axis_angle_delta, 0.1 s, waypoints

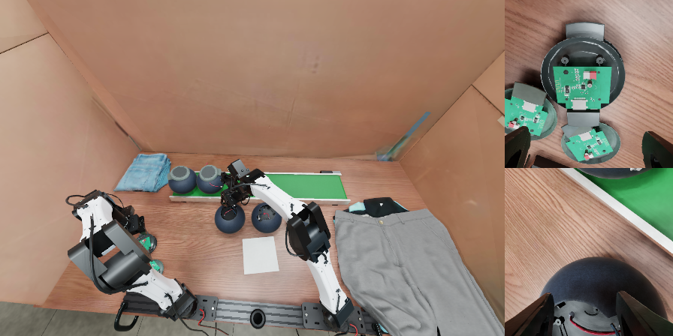R 369 156 127, 6 55 -84, 65 -66 -39, 44. L 201 492 117, -2 -2 -100, 49 -87 1, 75. Camera -46 13 850, 64 5 -76, 6 -100 -1

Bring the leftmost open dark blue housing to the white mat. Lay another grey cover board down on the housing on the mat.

right position: -1.7 -0.3 2.7; rotation: -0.19 0.42 -0.89 12.3; gripper: 4.3
left position: 0.0 0.0 0.1; rotation: 0.42 -0.68 -0.60 0.5; gripper: 7.4
